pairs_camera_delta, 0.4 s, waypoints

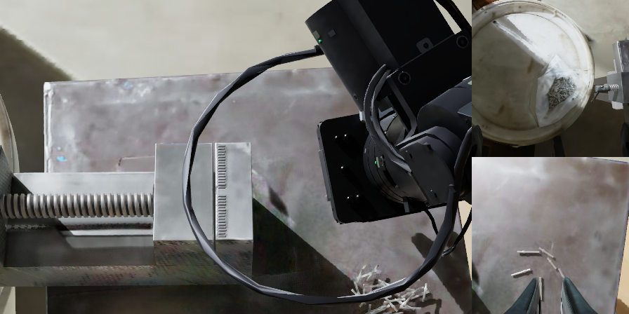R 99 7 748, -8 7 99, 98 -18 10, 17. L -351 -59 478, 2 -2 100, 100 2 -2, 98. Camera 707, 1 -47 -88

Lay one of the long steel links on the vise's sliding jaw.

R: position x=-7 y=+19 z=+13 rotation rx=+0.0 ry=+0.5 rz=+0.1 grip=-1
